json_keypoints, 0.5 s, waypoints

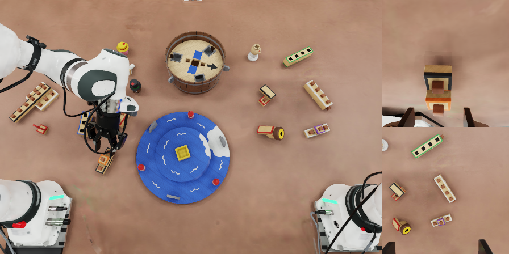R 495 -527 495, -15 3 -99, -3 -100 -3, 88. L 172 312 72, -66 25 -71, -35 -94 -1, 55. Camera 0 1 849, 32 1 -95, 1 -100 0
{"right": {"points": [513.1, -531.4, 613.2, 497.3, -473.1, 496.2, 493.6, -581.2, 493.0]}, "left": {"points": [251.2, 281.9, 157.2, 159.1, 276.7, 71.7, 185.1, 347.3, 72.6]}}

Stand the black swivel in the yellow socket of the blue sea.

{"left": {"points": [224.0, 291.9, 129.0, 131.5, 286.9, 44.0, 158.2, 357.4, 44.1]}}
